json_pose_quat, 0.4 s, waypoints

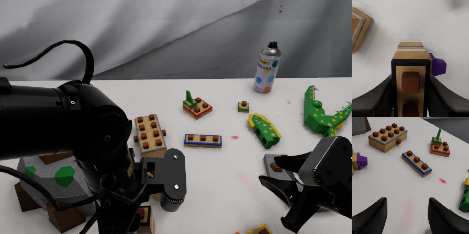R 270 -175 104, 67 57 -48, 70 -70 13, 44. L 193 76 97, 1 -1 -100, -100 -2 -1, 31. Camera 27 -15 471, 73 4 -68, 0 -100 -5
{"right": {"position": [0.270, -0.175, 0.104], "rotation": [0.140, -0.780, -0.360, -0.492], "gripper": 0.044}, "left": {"position": [0.193, 0.076, 0.097], "rotation": [0.000, -0.714, 0.700, -0.007], "gripper": 0.031}}

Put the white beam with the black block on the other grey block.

{"right": {"rotation": [0.140, -0.780, -0.359, -0.492]}, "left": {"position": [0.199, 0.079, 0.102], "rotation": [-0.001, -0.582, 0.813, -0.006], "gripper": 0.020}}
